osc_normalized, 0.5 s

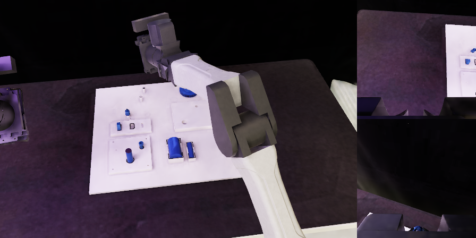R 661 -84 124, 90 22 -38, 24 -97 0, 12. L 378 227 192, 64 0 -77, 0 -100 0, 25. Camera -128 -10 731, 67 -14 -73, -21 -98 -1

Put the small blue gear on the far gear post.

[-0.007, 0.024, -0.070, -0.002, 0.010, 0.007, 1.00, 0.000, 0.000, 0.000, 0.000, 0.000, 0.000, 0.32]
